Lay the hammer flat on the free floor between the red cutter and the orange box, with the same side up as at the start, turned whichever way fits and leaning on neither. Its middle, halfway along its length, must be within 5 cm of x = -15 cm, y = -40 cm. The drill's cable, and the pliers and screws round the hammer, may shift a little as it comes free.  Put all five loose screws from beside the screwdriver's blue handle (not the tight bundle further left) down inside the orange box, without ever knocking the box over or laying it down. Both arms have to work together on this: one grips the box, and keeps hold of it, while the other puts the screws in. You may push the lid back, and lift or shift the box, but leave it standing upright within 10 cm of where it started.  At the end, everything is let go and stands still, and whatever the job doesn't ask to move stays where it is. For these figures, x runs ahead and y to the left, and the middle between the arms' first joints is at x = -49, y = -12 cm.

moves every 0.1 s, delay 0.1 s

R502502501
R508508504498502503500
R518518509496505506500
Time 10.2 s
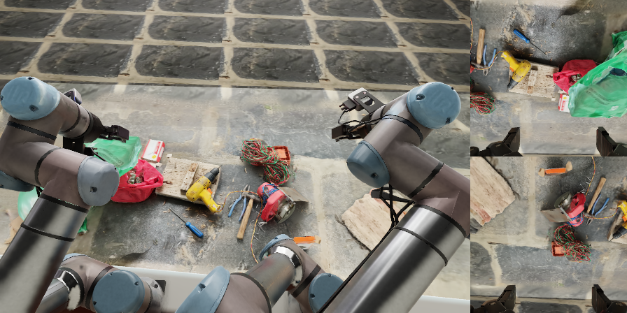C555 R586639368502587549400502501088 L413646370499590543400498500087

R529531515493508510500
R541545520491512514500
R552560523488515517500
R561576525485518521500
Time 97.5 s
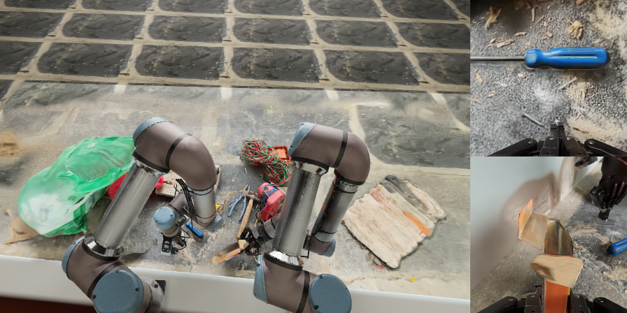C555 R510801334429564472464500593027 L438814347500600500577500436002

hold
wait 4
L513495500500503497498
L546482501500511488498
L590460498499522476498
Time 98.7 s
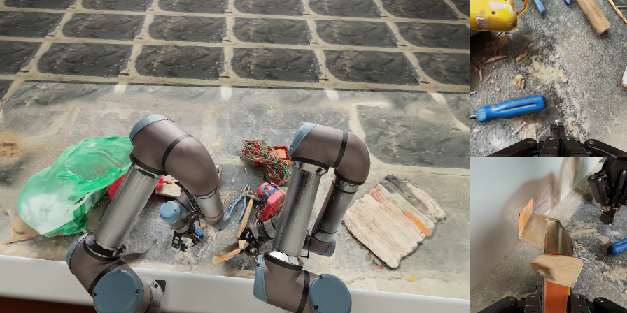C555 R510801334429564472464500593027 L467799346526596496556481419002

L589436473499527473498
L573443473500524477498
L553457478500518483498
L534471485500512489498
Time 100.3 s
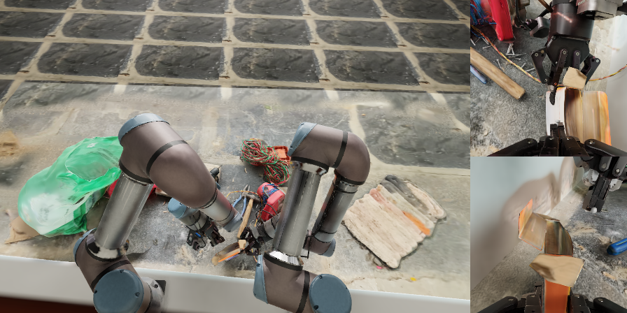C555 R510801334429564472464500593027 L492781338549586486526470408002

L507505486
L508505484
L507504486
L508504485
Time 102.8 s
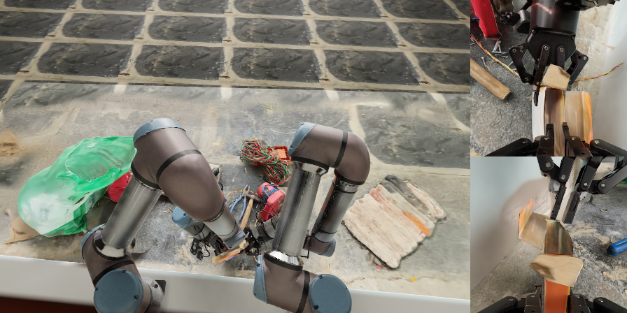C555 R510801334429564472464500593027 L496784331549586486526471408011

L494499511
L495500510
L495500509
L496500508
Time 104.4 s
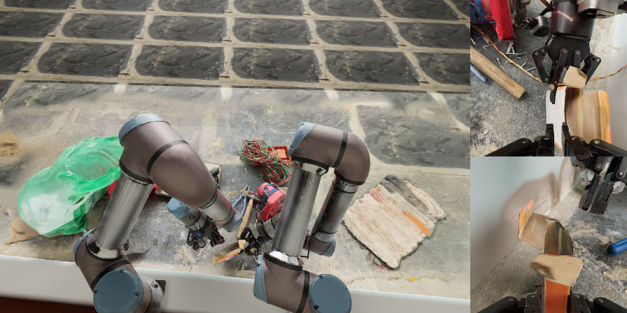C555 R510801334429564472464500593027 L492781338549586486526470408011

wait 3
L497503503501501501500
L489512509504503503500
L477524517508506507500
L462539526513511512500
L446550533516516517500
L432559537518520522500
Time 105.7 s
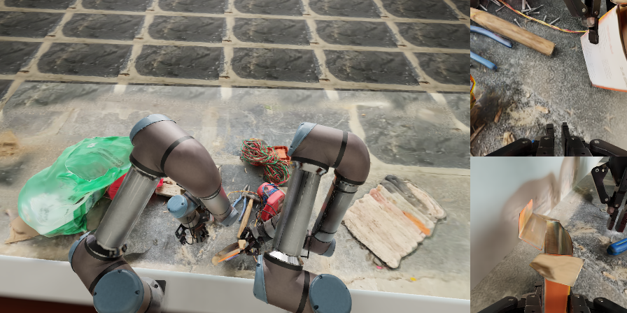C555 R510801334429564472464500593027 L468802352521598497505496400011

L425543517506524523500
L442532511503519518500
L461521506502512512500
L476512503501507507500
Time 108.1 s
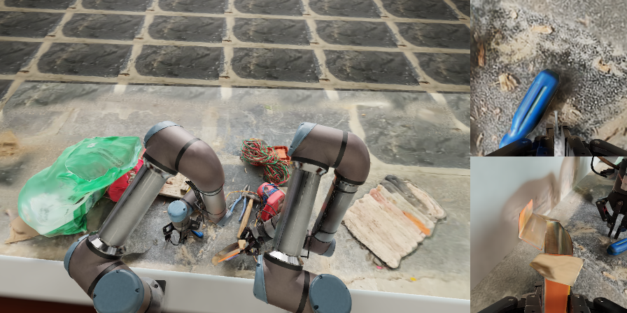C555 R510801334429564472464500593027 L447821356500600499483499401011

L500504500
L500503501
L501502501500500500488
L501501501500500500488
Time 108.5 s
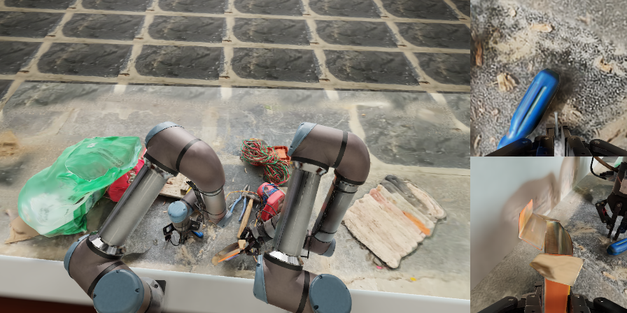C555 R510801334429564472464500593027 L447821356500600499483499401011

L501500500500500500488
hold
L500500499500500500493
hold
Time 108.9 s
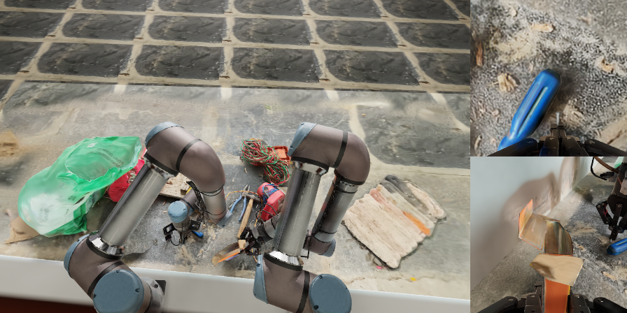C555 R510801334429564472464500593027 L448822356500600500483500401002

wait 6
L500494501
L500488501
L500483501
L501479501
L500477501
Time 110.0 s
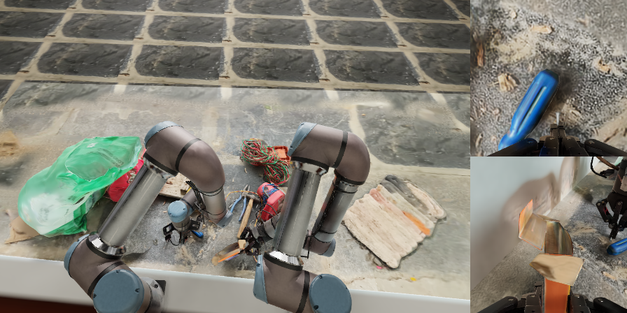C555 R510801334429564472464500593027 L448819356500600499483499401002

L500477501
L500482501
L500487501
L500492501
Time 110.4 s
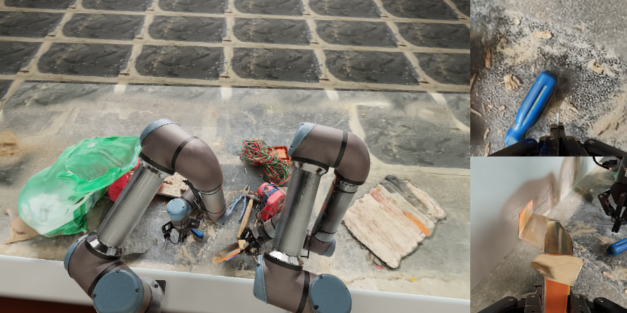C555 R510801334429564472464500593027 L448814356500600499483499401002

L500496501
L500498501
hold
hold
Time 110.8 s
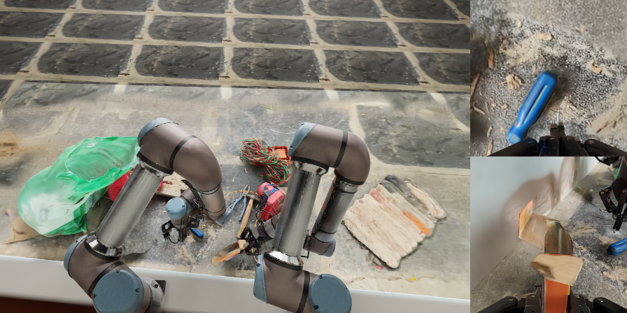C555 R510801334429564472464500593027 L448813356500600500483499401002

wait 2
L504499499500499499498
L515494497500495495498
L532486494499489490498
L550474489497484484498
L567463484495478479498
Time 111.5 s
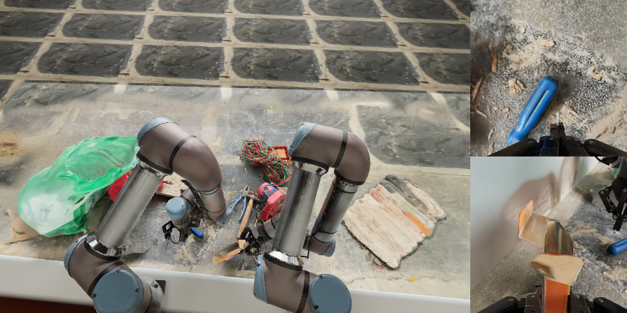C555 R510801334429564472464500593027 L452811355505600499488500401002

L579453477491475476498
L585444470488473473498
L586438464484473473498
L581436460482475474498
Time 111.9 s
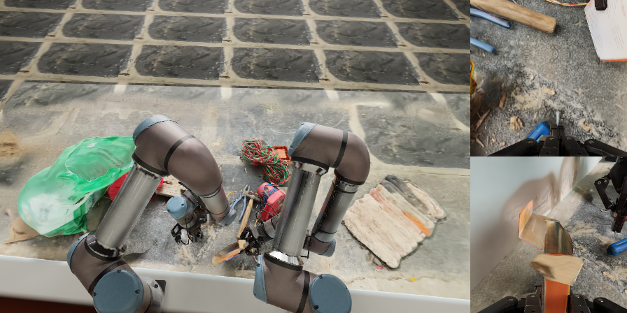C555 R510801334429564472464500593027 L471800350526597496509494401002

L572438459481478477498
L559445463482482480498
L543458470486487485498
L528472479490492491498
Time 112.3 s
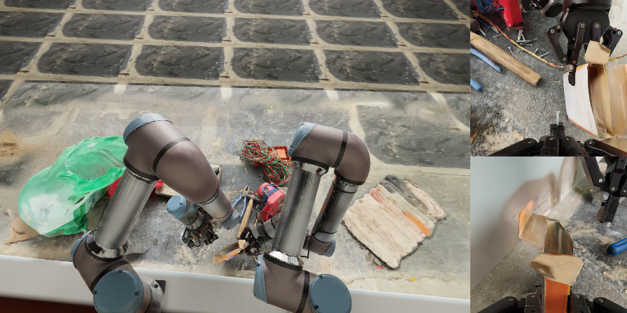C555 R510801334429564472464500593027 L488786342545589489524476406002

L516483487494496495498
L508491493497498497498
L504496496
L502498498
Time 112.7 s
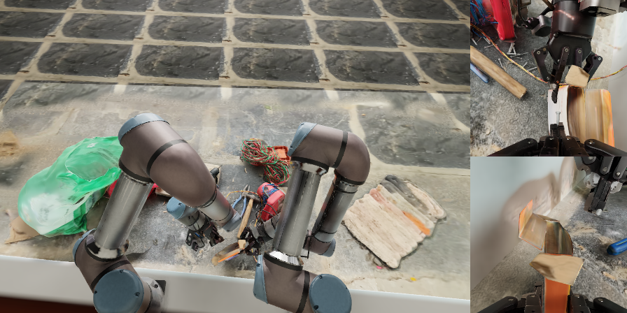C555 R510801334429564472464500593027 L492782339549586487526471408002

hold
hold
hold
hold
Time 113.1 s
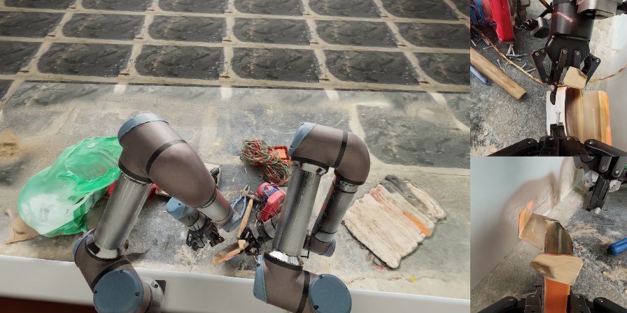C555 R510801334429564472464500593027 L492782338550585487526470408002

hold
L503502495
L505503490
L506504490
L507505487
L508505485
L507505487
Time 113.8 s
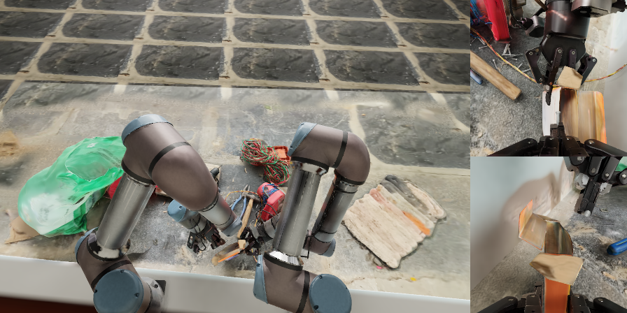C555 R510801334429564472464500593027 L494783335550585486526470408002

L508505485
L508505485
L507505486
L505504490
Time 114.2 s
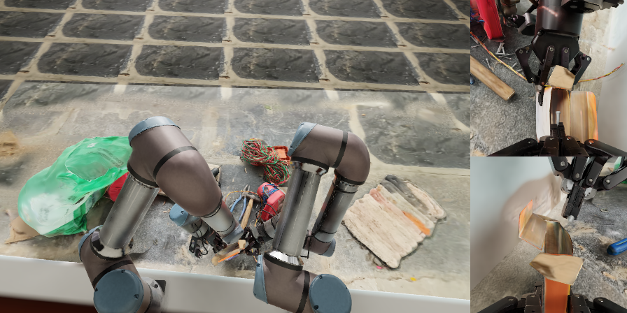C555 R510801334429564472464500593027 L496784332550585486526470408002

L503503494
L502502497500500501514
L501501499500500501512
L500501499500500501512
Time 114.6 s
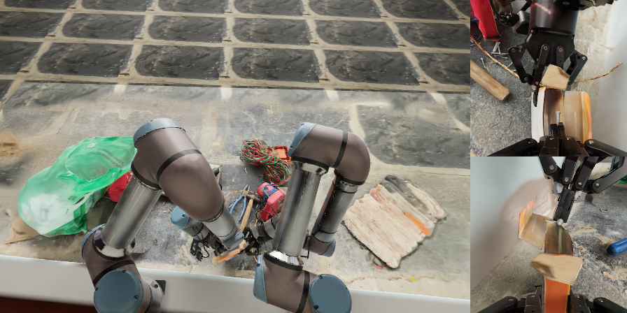C555 R510801334429564472464500593027 L497784330550586486526471408002

L500500500500500500512
L499500500500500500508
hold
hold
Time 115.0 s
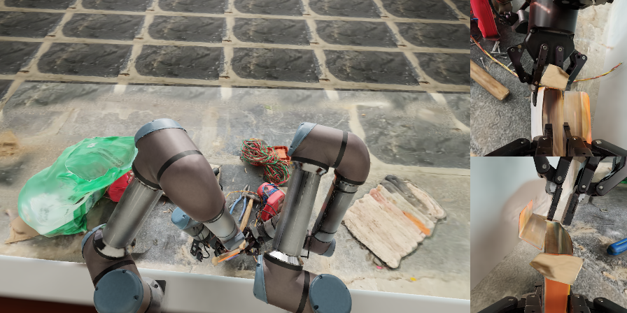C555 R510801334429564472464500593027 L497784330550586487526471408014

hold
hold
hold
hold
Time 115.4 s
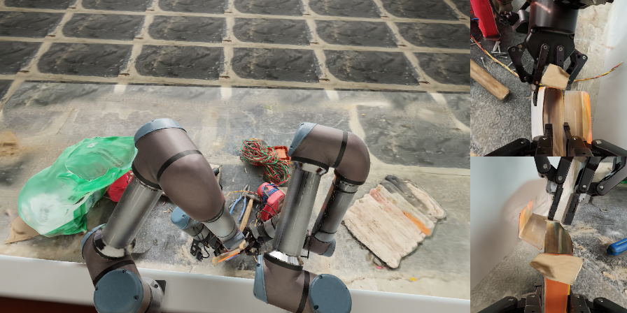C555 R510801334429564472464500593027 L496784330550586487526471408014

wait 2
L499500504
L497499507
L496499510
L495499511
L495499511
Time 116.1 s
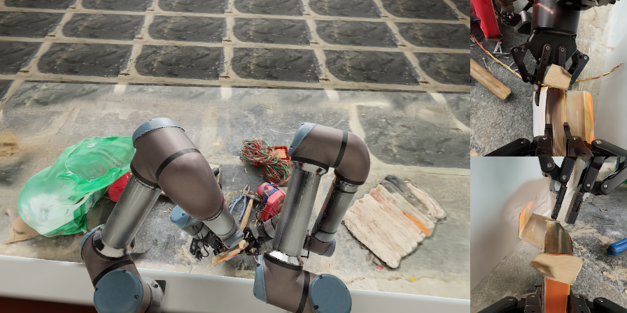C555 R510801334429564472464500593027 L496784332550586487526471408014

L495499511
L496499510
L496499509
L496499508
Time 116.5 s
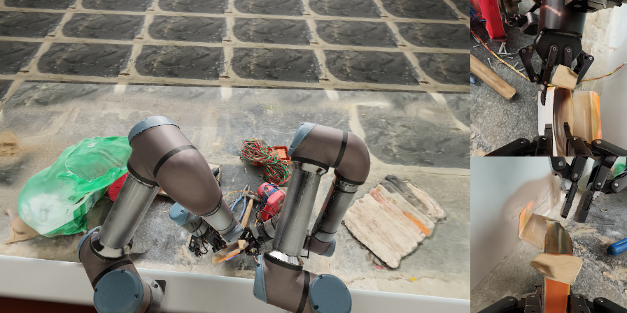C555 R510801334429564472464500593027 L494784334550586487526471408014

L497500508
L497500507
L495497509
L493493511
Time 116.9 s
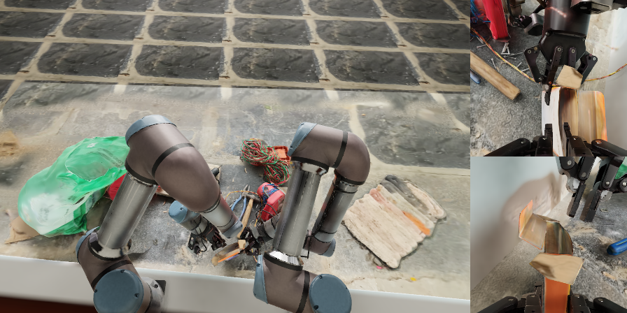C555 R510801334429564472464500593027 L494784336550586487526471408014

L493492510
L495493508
L498495506
L499497503
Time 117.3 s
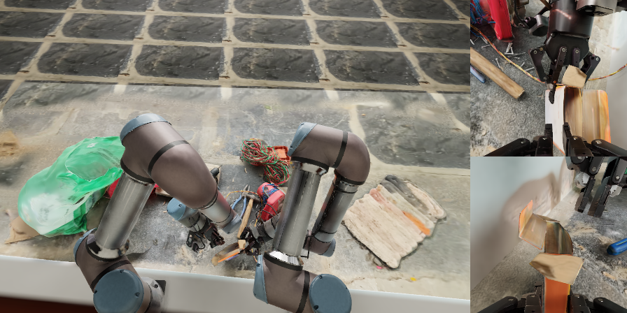C555 R510801334429564472464500593027 L492782338550586486526470408014

L500498502
hold
hold
hold
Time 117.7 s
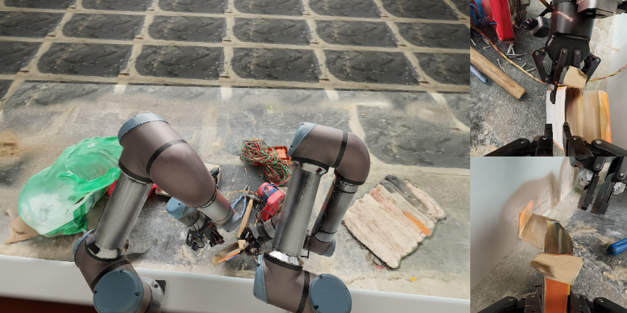C555 R510801334429564472464500593027 L492782338550586486526471408014

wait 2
L492500506501498502500
L468498520503494507500
L432495539505488515500
L390490552507482524500
L403491544506484521500
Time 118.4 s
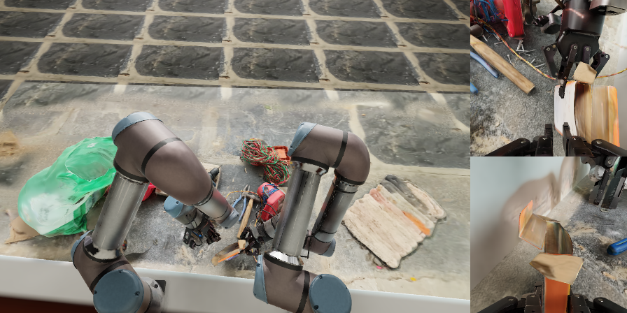C555 R510801334429564472464500593027 L482781344544589492534475409014

L375484542506482527500
L356477531503481530500
L380480521502485525500
L370474510500485526500
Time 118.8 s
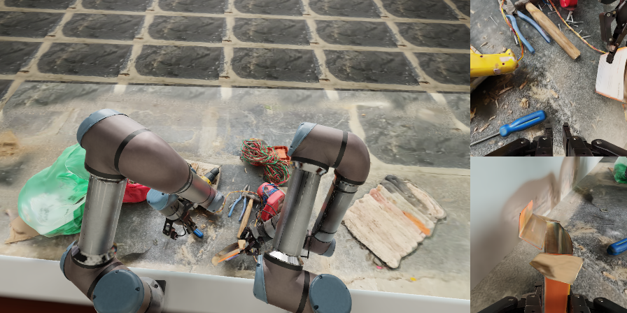C555 R510801334429564472464500593027 L452777354523597501551489415014

L378473500498486525500
L396475495497489521500
L425481493497492515500
L453488494498495509500
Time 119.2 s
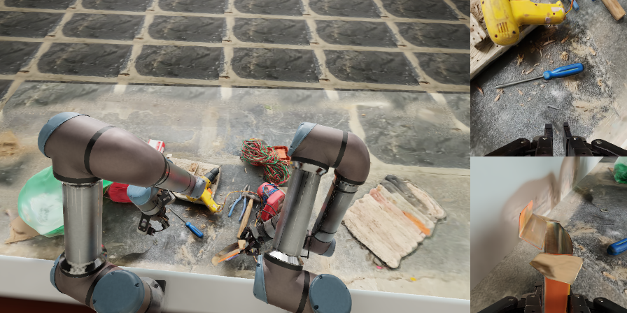C555 R510801334429564472464500593027 L425771354504600501561498421014

L475493497499497505500
L488497498
L494498499
L497499499
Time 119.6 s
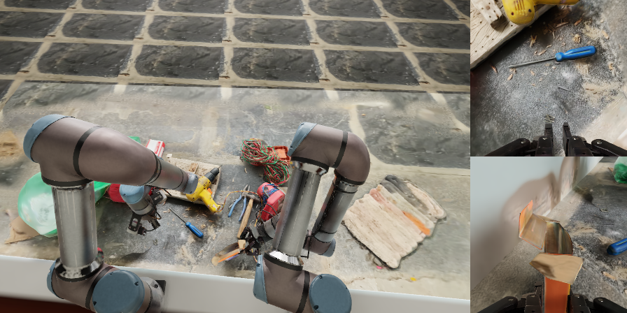C555 R510801334429564472464500593027 L419769353500600500563500423014

hold
hold
hold
hold
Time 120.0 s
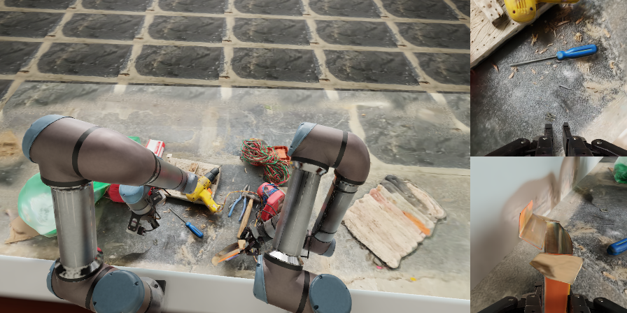C555 R510801334429564472464500593027 L418769353500600500564500423014

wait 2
R509496500
R529487499499501501490
R554473495498502503490
R572459488498502506490
R576451480498502509490
R564454478499502509490
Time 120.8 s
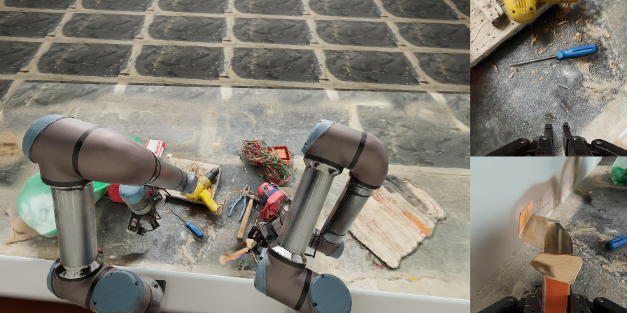C555 R523794333427562472465501594027 L419769353500600500563500423014

R544466482500501507490
R526478487500501505490
R513488493
R506494496
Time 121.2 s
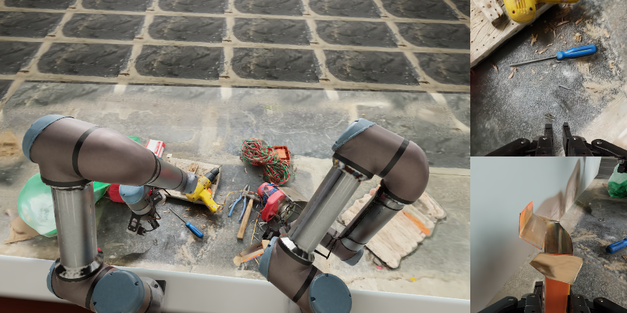C555 R533787329423558473466499594027 L419769353500600500563500423014

R503497498
R501498499
hold
hold
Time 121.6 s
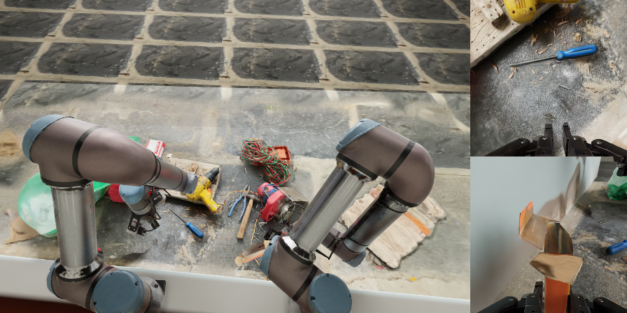C555 R534786329422557473466499594027 L419769353500600500563500423014

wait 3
R507504503
R526512508499500501490
R554523515497500502490
R587534519496500505490
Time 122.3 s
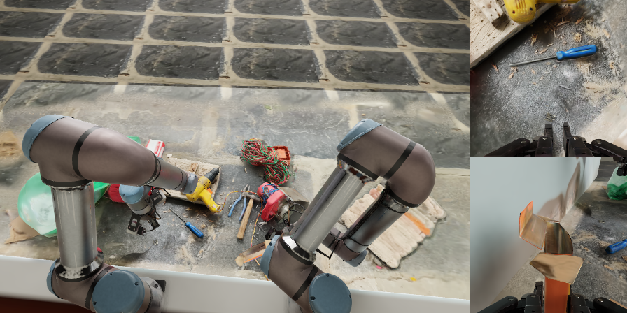C555 R537787330422557473466499594027 L419769353500600500563500423014

R616541517495500507490
R598533512496500506490
R612533503496501508490
R619530493496501510490
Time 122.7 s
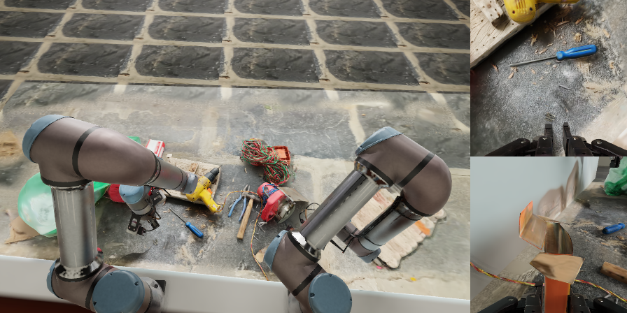C555 R562796335420552471466501594027 L419769353500600500563500423014

R625528484497501511490
R598521484498501509490
R588517479499500509490
R565512481499500507490
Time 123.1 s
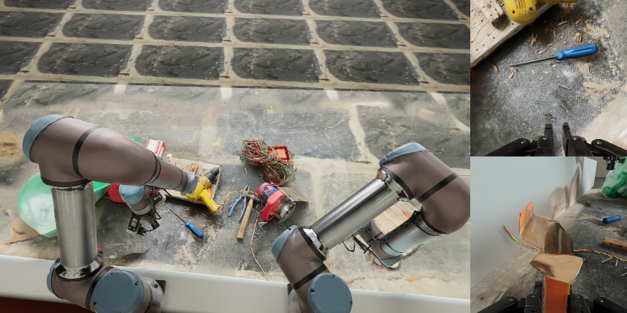C555 R588802333416545470467501594027 L419769353500600500563500423014

R545508485500500505490
R528505490500500503490
R515503494
R507502497
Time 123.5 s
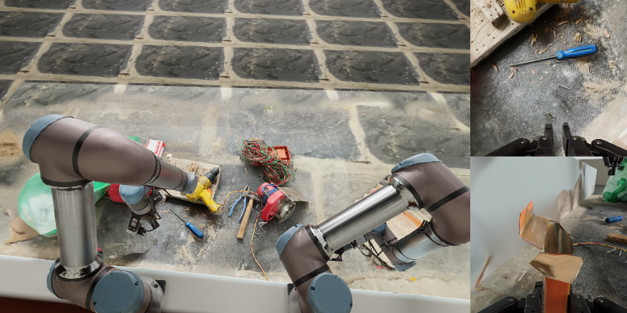C555 R599804330414541470467500594027 L419769353500600500563500423014

R503501498
hold
hold
hold
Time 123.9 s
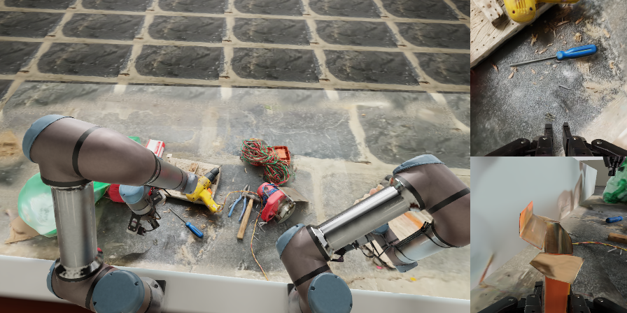C555 R600804329414541470467500594027 L419769353500600500563500423014

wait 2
R500504501
R500507501
R500511501
R500513501
R500513501
R500511501
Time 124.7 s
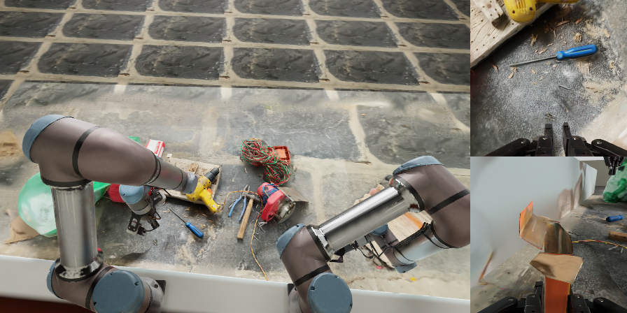C555 R600807329414541470467500594027 L419769353500600500563500423014

R500508501
R500505501
R500503501500500500540 L500500500500500500540
R500502501500500500540 L500500500500500500540
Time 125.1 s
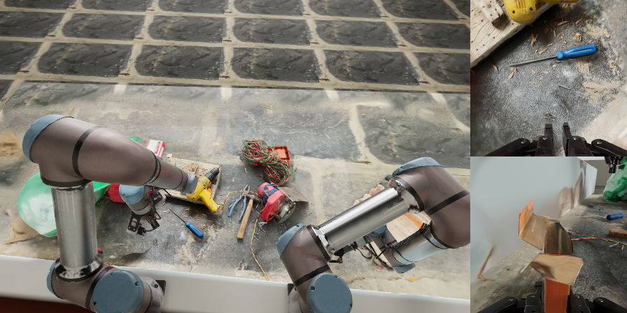C555 R600808329414541470467500594027 L419769353500600500563500423014

R500501500500500500540 L500500500500500500540
R500500500500500500540 L500500500500500500540
R500500500500500500540 L500500500500500500540
R500500500500500500524 L500500500500500500540
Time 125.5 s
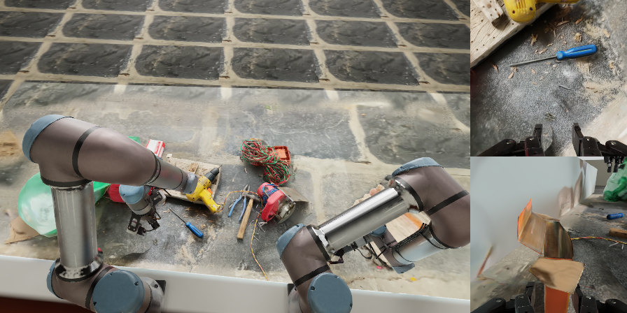C555 R600809329414541470467500594061 L419769353500600500563500423052

R500500500500500500509 L500500500500500500535
L500500500500500500533
L500500500500500500530
L500500500500500500519
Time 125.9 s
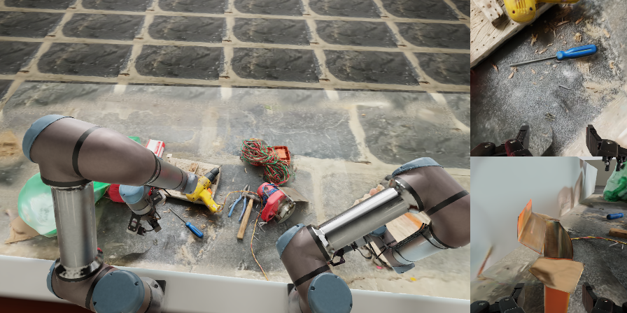C555 R600809329414541470467500594070 L419769353500600500563500423081

L500500500500500500506
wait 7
R505497502
R510495503
R515493505
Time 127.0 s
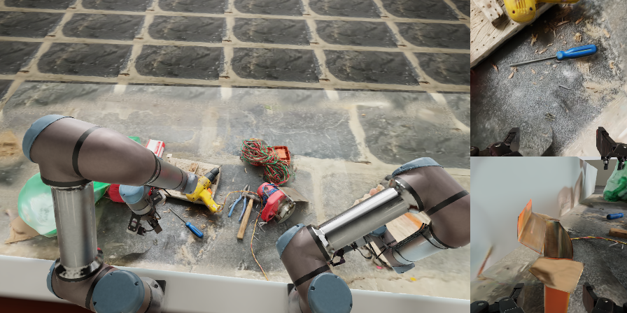C555 R600809329414541470467500594070 L419769353500600500563500423087

R515493505
R517492505
R517492505
R517492505
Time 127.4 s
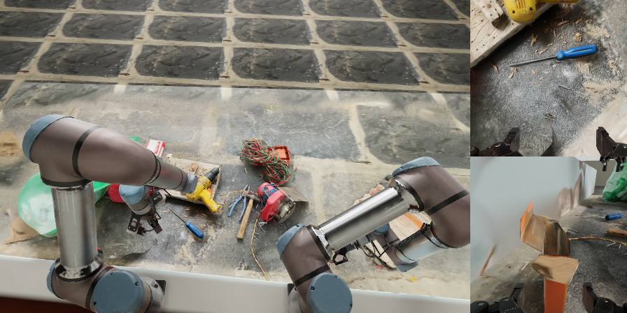C555 R603807331414540470467500594070 L419769353500600500563500423087

R517492505
R516492505500500500490
R515492505500500500490
R514493504500500500490
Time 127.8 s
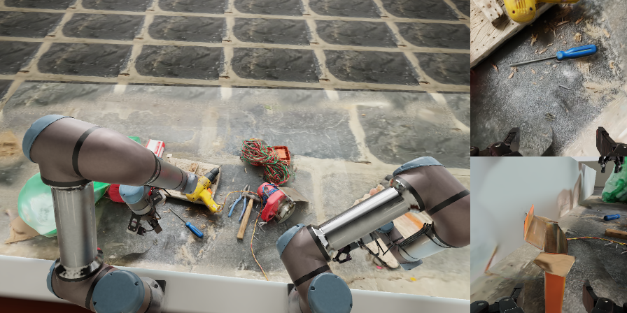C555 R607805332414540470467500594070 L419769353500600500563500423087

R513493504
R512494503500500499495
R511494503
R509495502
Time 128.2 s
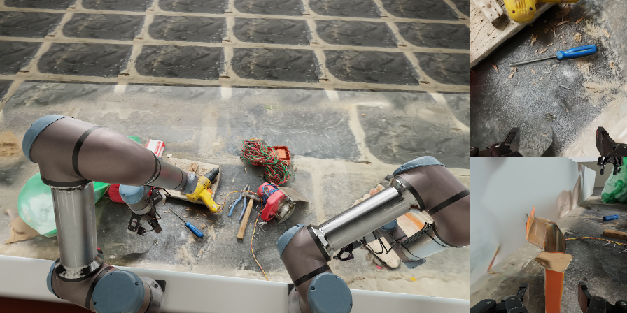C555 R610804333414540470467500594060 L419769353500600500563500423087

R508494502
R507494502
R506494501
R505494501
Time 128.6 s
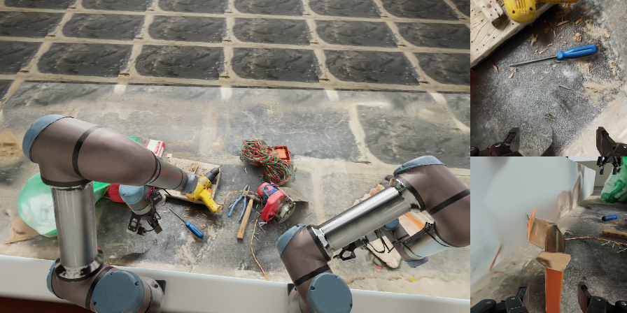C555 R611803333414541470467500594060 L419769353500600500563500423087

R504494501
R504494501
R504495501
R504495501
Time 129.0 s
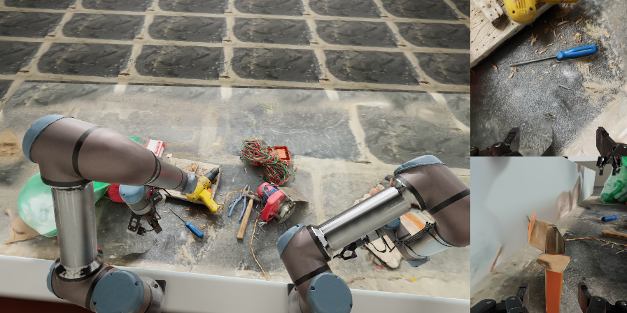C555 R612801334414541470467500594060 L419769353500600500563500423087

R504495501
R504496501
R503496501
R503496501
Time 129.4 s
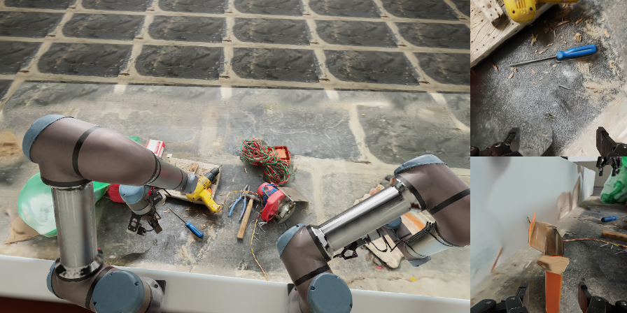C555 R613801334414541470467500594060 L419769353500600500563500423087

R503495500
R503495500
R503495500
R503496500
